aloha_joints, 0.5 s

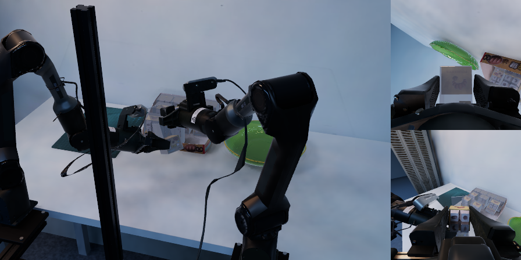R joints 41 76 -27 -12 -32 11, 267 -23 225, 63 73 -26, 74 -67 -7, 42. L joints -43 100 -22 9 -54 -34, 258 9 119, 57 -74 -37, 56 68 -48, 47. Camera -732 -358 803, 82 23 -52, 26 -96 0
[-0.751, 1.740, -0.377, 0.159, -0.944, -0.589, 0.47, 0.712, 1.330, -0.475, -0.206, -0.566, 0.189, 0.42]

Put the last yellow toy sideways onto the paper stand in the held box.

[-0.751, 1.740, -0.377, 0.159, -0.944, -0.589, 0.37, 0.715, 1.320, -0.533, -0.232, -0.488, 0.221, 0.32]
